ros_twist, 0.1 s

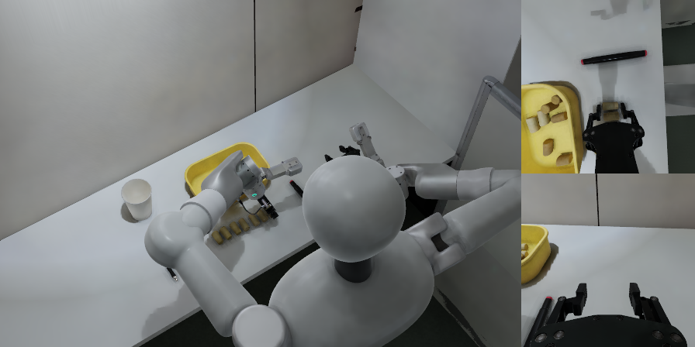R 473 -315 121, 90 9 -43, 10 -99 1, 48. L 460 -77 33, 2 -34 -94, -100 -2 -1, 47. Camera -460 494 1695, 51 -30 -81, -51 -86 0

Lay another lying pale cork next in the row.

right_twist: {linear: {x: 0.118, y: 0.168, z: -0.021}, angular: {x: -0.02, y: 0.01, z: -0.01}}
right_gripper: {position: 0.049}
left_twist: {linear: {x: 0.058, y: 0.128, z: 0.147}, angular: {x: -0.36, y: -0.02, z: 0.30}}
left_gripper: {position: 0.047}
